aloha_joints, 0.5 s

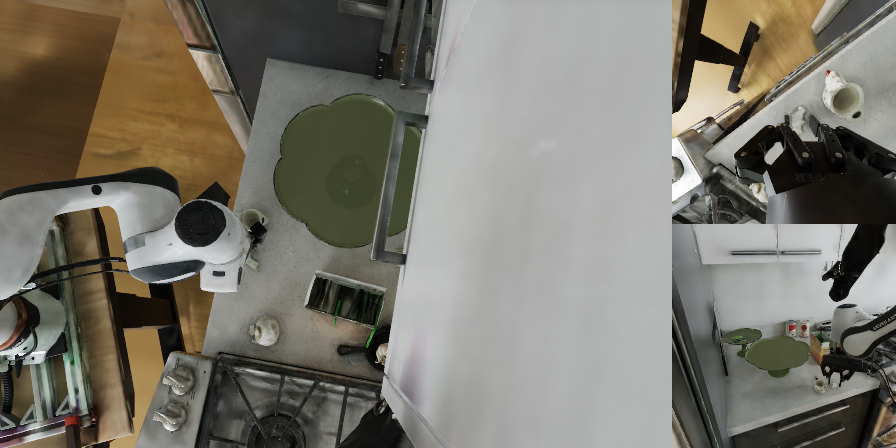R joints -5 4 6 -133 -1 139 63, 516 7 21, 0 0 -100, 89 46 0, 41. Camera 669 -170 1071, 5 18 -98, 97 -25 0
[-0.095, 0.065, 0.109, -2.329, -0.011, 2.419, 1.107, 0.47]

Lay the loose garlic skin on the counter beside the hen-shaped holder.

[-0.096, -0.096, 0.107, -2.235, 0.010, 2.163, 1.088, 0.47]
